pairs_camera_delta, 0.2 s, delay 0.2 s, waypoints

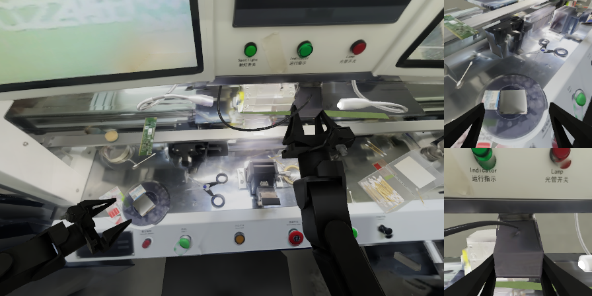R 171 -75 401, -3 -96 28, 100 -3 2, 45. L -274 171 527, 63 -33 70, 71 61 -35, 75. Base. Camera 642, 0 -50 -87

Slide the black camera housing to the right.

R: position x=+5 y=+0 z=+0 rotation rx=-0.1 ry=+0.5 rz=+0.9 grip=+29 | L: position x=+1 y=+0 z=+0 rotation rx=-0.1 ry=+0.1 rz=-0.4 grip=+1 | base forward=+0 left=+0 turn_left=+0.0
